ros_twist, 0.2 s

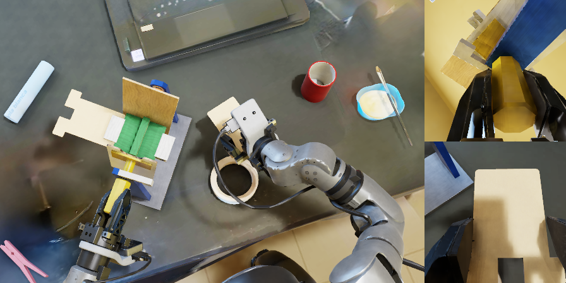R 342 -160 86, 74 7 -67, 9 -100 0, 64. L 314 93 172, 67 -74 1, 61 55 -57, 26. Camera 96 35 979, 26 -15 -95, -49 -87 0

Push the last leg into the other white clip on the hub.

right_twist: {linear: {x: -0.069, y: 0.078, z: 0.075}, angular: {x: 0.05, y: -0.15, z: 0.71}}
right_gripper: {position: 0.023}
left_twist: {linear: {x: 0.000, y: 0.000, z: 0.000}, angular: {x: 0.00, y: 0.00, z: 0.00}}
left_gripper: {position: 0.000}
